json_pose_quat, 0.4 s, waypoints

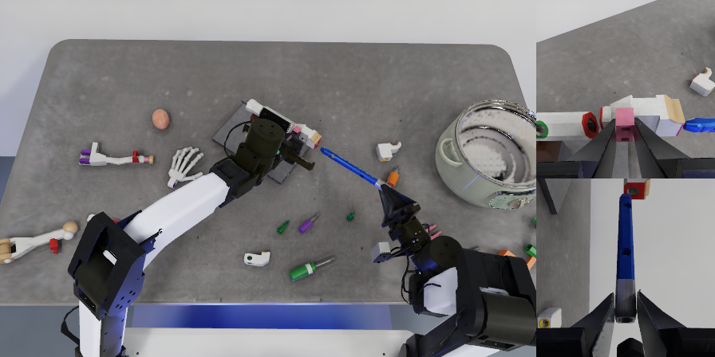R 349 -260 138, 91 41 -1, 1 0 100, 16. L 464 -65 176, 71 -50 -50, -57 -82 0, 13. Camera -1 4 928, 43 -2 -90, 0 -100 2
{"right": {"position": [0.349, -0.260, 0.138], "rotation": [0.379, 0.387, 0.597, 0.592], "gripper": 0.016}, "left": {"position": [0.464, -0.065, 0.176], "rotation": [0.150, 0.826, -0.260, 0.478], "gripper": 0.013}}

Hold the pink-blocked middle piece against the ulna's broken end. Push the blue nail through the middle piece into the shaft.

{"right": {"position": [0.349, -0.258, 0.142], "rotation": [0.377, 0.377, 0.598, 0.599], "gripper": 0.000}, "left": {"position": [0.464, -0.066, 0.174], "rotation": [0.149, 0.826, -0.261, 0.477], "gripper": 0.000}}
